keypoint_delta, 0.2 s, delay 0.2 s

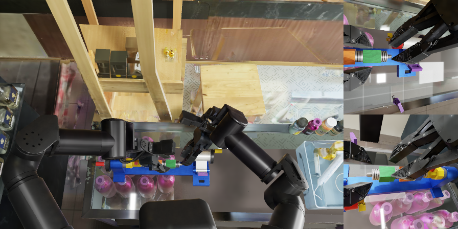R 74 1229 319, -48 76 -44, 1 51 86, 37. L 1 1226 304, 47 88 -1, -2 0 -100, 40. Camera 1342, 2 92 39, 100 -2 0

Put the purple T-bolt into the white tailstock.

R504450489511516513499499508 L495482514523487507505497497
